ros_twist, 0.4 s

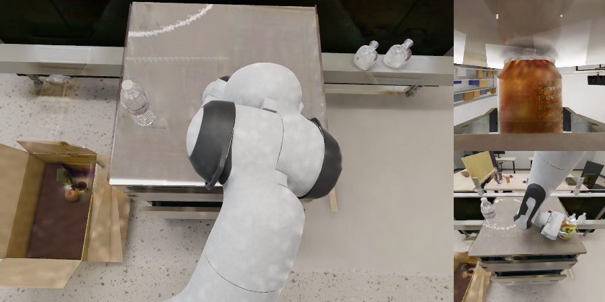R 450 -226 68, -50 -87 -1, 87 -50 -1, 66. Camera 146 -36 901, 31 0 -95, 1 -100 0

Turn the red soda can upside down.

twist: {linear: {x: 0.000, y: 0.000, z: -0.003}, angular: {x: 0.00, y: 0.00, z: 0.00}}
gripper: {position: 0.078}
